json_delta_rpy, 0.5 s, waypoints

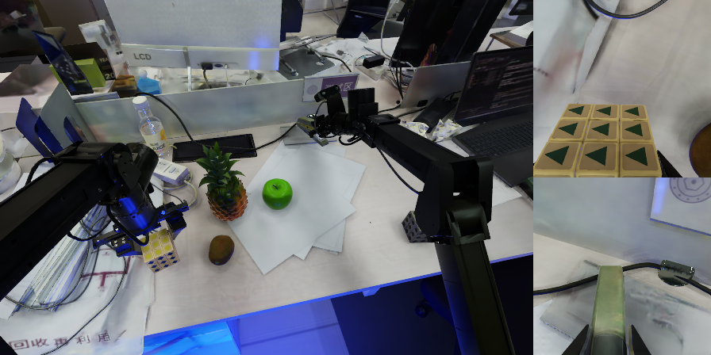R 696 -250 88, 80 33 -50, 37 -93 -2, 22. L 373 200 88, 0 0 -100, 30 -95 0, 56. Camera 75 25 603, 64 -12 -76, -19 -98 0

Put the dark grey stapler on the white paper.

{"right": {"position": {"x": -149.6, "y": 18.4, "z": -0.6}, "rotation": {"roll": -0.4, "pitch": -1.5, "yaw": -12.8}, "grip": 0.10}, "left": {"position": {"x": -80.0, "y": -105.4, "z": 19.0}, "rotation": {"roll": 0.2, "pitch": 0.6, "yaw": -0.4}, "grip": 0.52}}
